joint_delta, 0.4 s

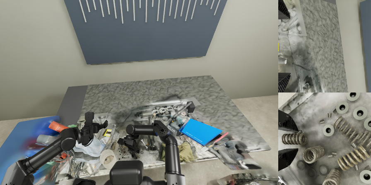R joints -95 -11 108 -85 -152 77 -58, 318 -43 28, -9 -19 -98, 89 -46 1, 37. L joints 16 107 44 -133 143 30 53, 478 228 364, 81 -10 -58, -15 -99 -3, 105. Camera -83 -59 1214, 70 -3 -71, -6 -100 -2

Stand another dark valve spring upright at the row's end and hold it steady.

R515499494507516505508479 L500500500500500500500497
